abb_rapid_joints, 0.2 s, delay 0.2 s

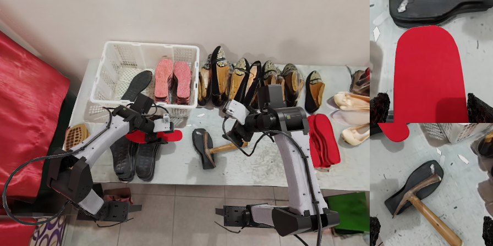R joints 9 89 98 -80 -24 -50, 306 -189 261, 23 46 -86, 89 -46 0, 94. L joints -25 104 79 -49 34 56, 313 61 110, -4 -60 -80, -100 -4 8, 69. Camera 39 -24 916, 38 0 -92, 4 -100 1
T_ROB_R: MoveAbsJ [9.0,88.6,98.4,-80.3,-24.4,-49.9], vmax, fine, tool0;
T_ROB_R: g_MoveTo 93.8;
T_ROB_L: MoveAbsJ [-24.7,104.4,78.8,-48.7,34.0,56.1], vmax, fine, tool0;
T_ROB_L: g_MoveTo 69.3;

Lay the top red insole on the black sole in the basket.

T_ROB_R: g_MoveTo 94.0;
T_ROB_L: MoveAbsJ [-24.8,101.1,78.0,-46.4,34.4,54.9], vmax, fine, tool0;
T_ROB_L: g_MoveTo 65.4;
